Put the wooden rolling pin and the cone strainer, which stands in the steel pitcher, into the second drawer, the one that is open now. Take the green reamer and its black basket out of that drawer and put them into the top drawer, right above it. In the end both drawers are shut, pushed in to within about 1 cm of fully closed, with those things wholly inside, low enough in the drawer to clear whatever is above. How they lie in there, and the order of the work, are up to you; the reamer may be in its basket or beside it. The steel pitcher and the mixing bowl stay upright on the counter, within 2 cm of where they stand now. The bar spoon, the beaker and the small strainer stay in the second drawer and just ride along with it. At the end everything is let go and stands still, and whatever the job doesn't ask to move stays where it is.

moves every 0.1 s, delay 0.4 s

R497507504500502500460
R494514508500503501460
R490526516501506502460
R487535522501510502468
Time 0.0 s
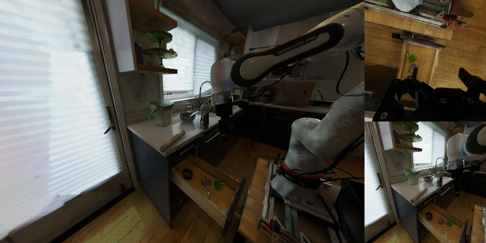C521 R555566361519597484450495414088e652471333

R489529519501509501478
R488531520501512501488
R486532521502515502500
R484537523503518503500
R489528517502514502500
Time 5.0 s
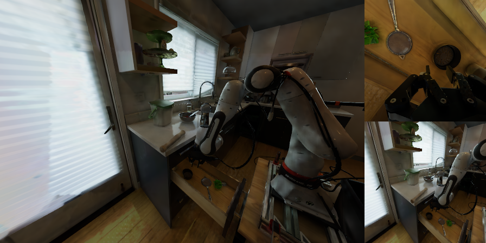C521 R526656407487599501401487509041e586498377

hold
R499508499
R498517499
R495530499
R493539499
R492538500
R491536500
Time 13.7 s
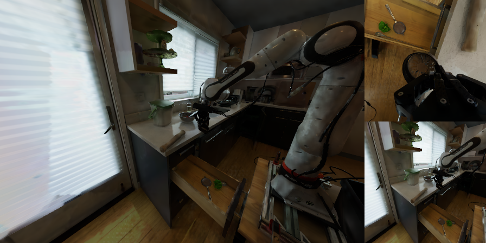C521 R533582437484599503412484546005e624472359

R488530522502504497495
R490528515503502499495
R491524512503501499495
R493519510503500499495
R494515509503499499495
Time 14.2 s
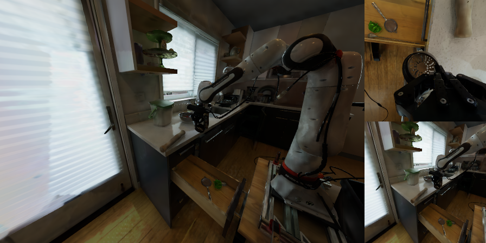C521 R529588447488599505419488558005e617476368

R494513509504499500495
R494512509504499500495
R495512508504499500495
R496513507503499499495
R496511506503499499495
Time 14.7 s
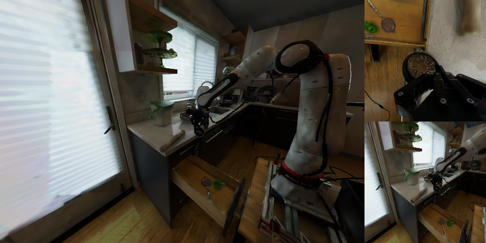C521 R528596448489599504420489559005e613478372

R496508506503499499495
R496505506504499499495
R496503506504499499495
R496503506504499500495
R496503506503499500495
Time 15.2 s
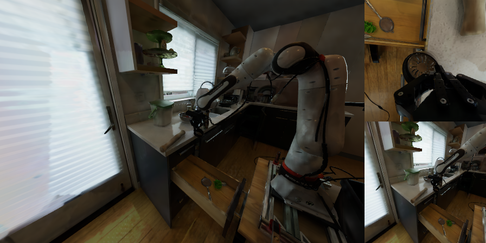C521 R528599449489599504420488560005e612479374

R497504505
R498504504
R498504503
R498504503
R498503503
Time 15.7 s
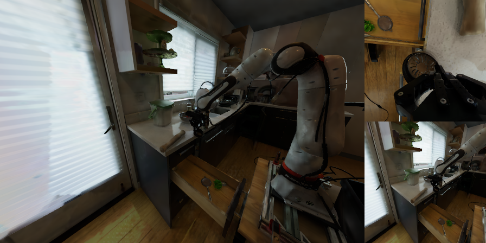C521 R527599450489599506420487559005e611480374

R498503503
R498503503
R498503503
R498503503
R498503503
R498503503
R498503503501500500525
R498503503501500500525
R499503503500500500523
R500500500499500500513
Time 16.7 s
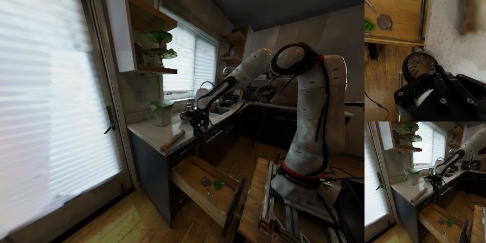C521 R527599450489599507420487559005e611480374

R500487499
R500477499
R500462497
R502450494
R490441482498500499534
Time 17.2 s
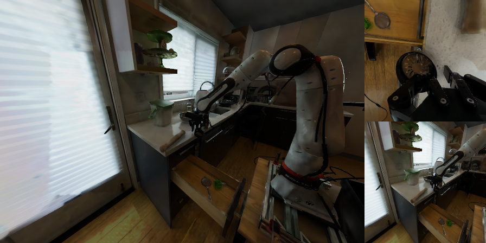C521 R527601451489599508420486558030e610480374

R477438469498500499534
R469448461498499499530
R466461457497499498521
R469471460497498497511
R480482472497499497500
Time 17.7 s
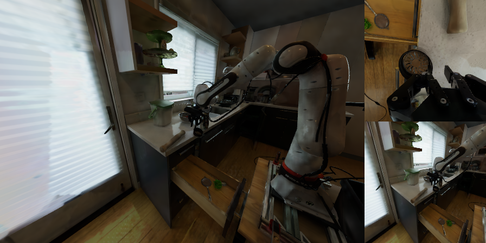C521 R524589452488599509420485558038e612479372

R480485475497499496500
R477488475497498496500
R470488471497497495500
R474491475497498496500
R472494473497497495500
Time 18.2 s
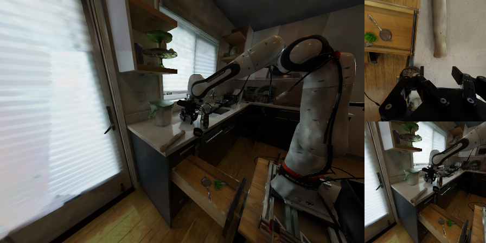C521 R511576439488599508419486557064e611477367

R472496473497497495500
R471497472496496494500
R474497475496497495500
R478503480497497495500
R483507485497497495500
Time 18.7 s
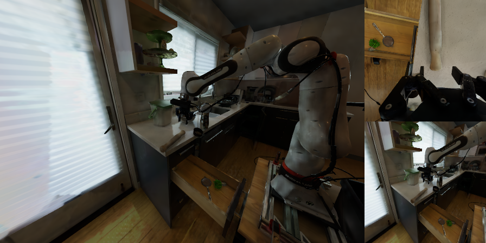C521 R501574430491599506417489554064e607479367

R488510488497497495500
R490509489497498496500
R492507490497498496500
R494504491498498497500
R495502491498498497500
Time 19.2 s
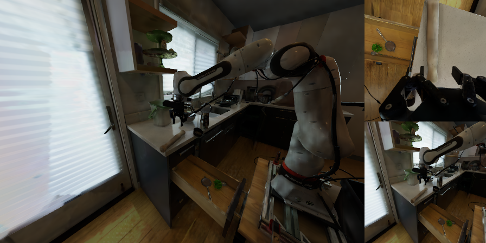C521 R492575422495600503414494551064e601483369

R496502490498499497500
R496502490498499497500
R497501491498499497500
R499499492498499497500
R500497494498499498500
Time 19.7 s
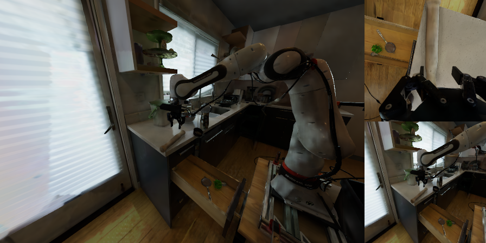C521 R488579421497600502413497549064e597486370

R501496495
R502495495
R502495495
R502495495
R501497497
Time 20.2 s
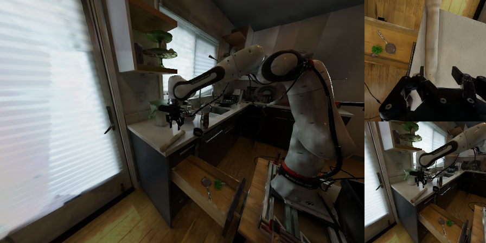C521 R487581419498600501412498548064e595487371

R501499499
hold
hold
hold
hold
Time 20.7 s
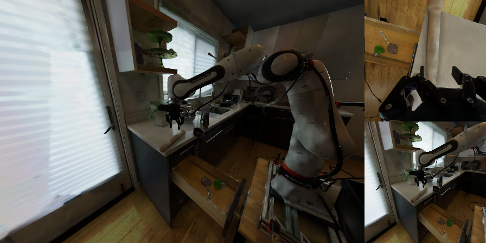C521 R487580418500600500412500548064e595487371

hold
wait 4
R507500505501500500488
R514500510501500500488
R526501519502500500491
R536502526503500499500
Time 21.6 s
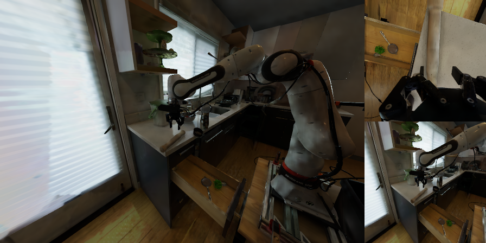C521 R487580418500600500412500548064e595487371

R534501522504499500500
R537499523505499500500
R539498523507499501500
R544498526508499500500
R538498520507499500500
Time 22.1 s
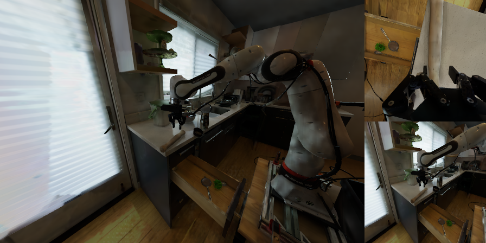C521 R492581423501600500413501549052e597487372

R540499521507499500500
R541499522508499501500
R544499524509499501500
R539499520508499500500
R536498517507499500500
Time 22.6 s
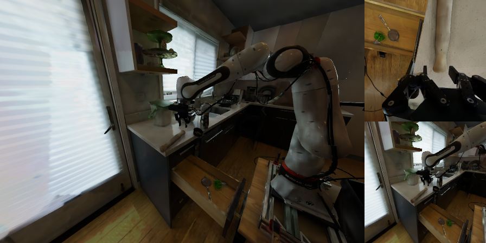C521 R503581433502600505413499550052e602483371

R531498513507499501500
R528498512506499501500
R526498510506499501500
R523498509505499501500
R520498507504499501500
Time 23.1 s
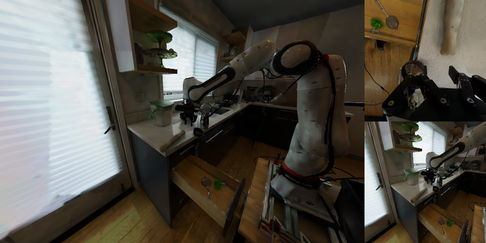C521 R514582442503599513414496551052e607480370

R518498505504499501500
R516498505504499501500
R516498505504499501500
R516497505504499501500
R514497504503499501500
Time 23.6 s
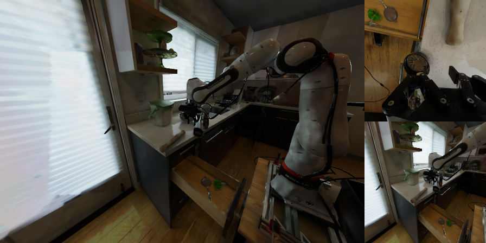C521 R520582446503599517414494551052e610478369

R512497502503499501500
R509497500
R508497499
R508497499
R508497499
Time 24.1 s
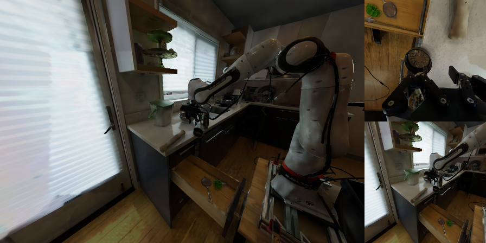C521 R523583448504598519414494551052e611478368

R507497499
R506498498
R503499499
hold
hold
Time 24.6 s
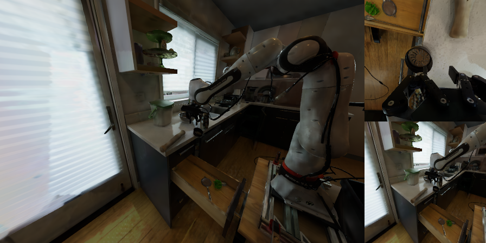C521 R524582448503598520414492551052e612477368

R498501500
R497501500
R498501501
R498501501
R498501502
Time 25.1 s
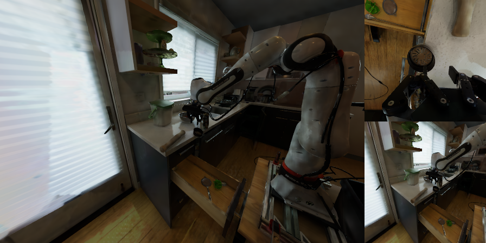C521 R526582448502598521414491550052e614476366

R498501502
R498501501
R498501501
R498509503
R498518505
R498527507
R499532507
R499531507
R500527505
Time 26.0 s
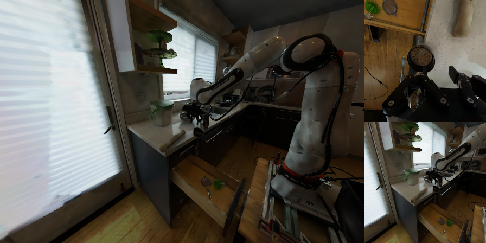C521 R526582448503598521414492550052e613476367

R500521504
R500516502
R501512502
R501510501
R501510501
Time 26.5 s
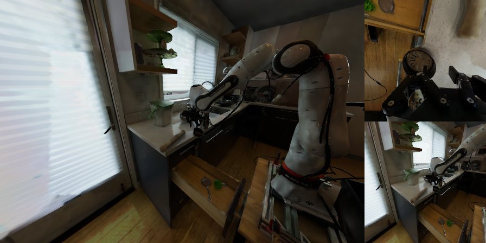C521 R525593450503598521413492549052e609479370

R501510501
R501511501
R502508501
R502505500
R502502499
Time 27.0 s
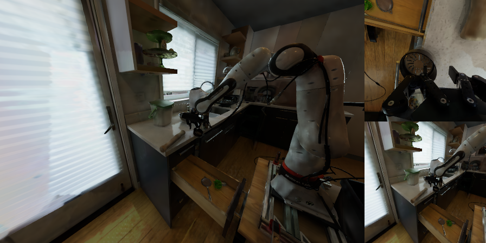C521 R525597451503598520413492549052e607481372

hold
hold
R502500499
R502500499
hold
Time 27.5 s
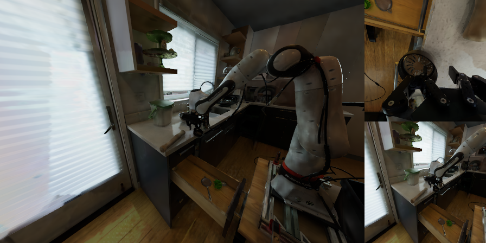C521 R525600452503598520413492548052e607481373

hold
R501498499
R501498499
R501498499
R501498499
